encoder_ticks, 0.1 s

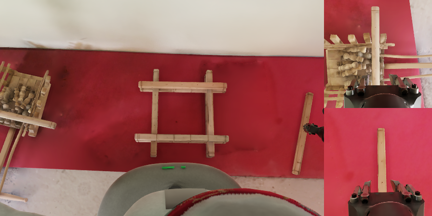R joints -11 16 -73 79 109 -14 13, 369 -548 91, 33 -9 -94, -25 -97 0, 45. L joints -44 -23 128 -60 -12 -23 42, 382 656 226, 1 4 -100, -98 19 0, 46. Camera 114 47 1247, 27 1 -96, 2 -100 0
1920,2229,1222,2944,3286,1892,2192,45,1548,1788,3501,1362,1911,1783,2523,46

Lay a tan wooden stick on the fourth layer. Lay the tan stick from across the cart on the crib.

1919,2228,1220,2938,3284,1894,2186,46,1554,1785,3499,1374,1908,1777,2520,45
